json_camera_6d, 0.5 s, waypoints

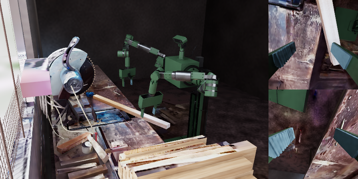R -62 -50 2199, -1 94 34, -80 20 -57, 86. L 91 161 1567, -12 84 53, 87 -17 47, 86. Base. Head 0 28. Camera 787, 0 -94 -34
{"right": {"position": [-0.062, -0.050, 2.199], "rotation": [0.603, 0.274, -0.749, -0.797, 0.200, -0.569], "gripper": 0.086}, "left": {"position": [0.091, 0.161, 1.567], "rotation": [-0.484, -0.513, 0.709, 0.867, -0.174, 0.466], "gripper": 0.086}, "base": [0.000, 0.000, 0.000], "head": [0.000, 0.491]}

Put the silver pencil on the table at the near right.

{"right": {"position": [-0.062, -0.050, 2.199], "rotation": [0.603, 0.274, -0.749, -0.798, 0.200, -0.569], "gripper": 0.086}, "left": {"position": [0.091, 0.161, 1.566], "rotation": [-0.484, -0.513, 0.709, 0.867, -0.174, 0.467], "gripper": 0.086}, "base": [0.024, 0.003, -0.002], "head": [0.000, 0.489]}
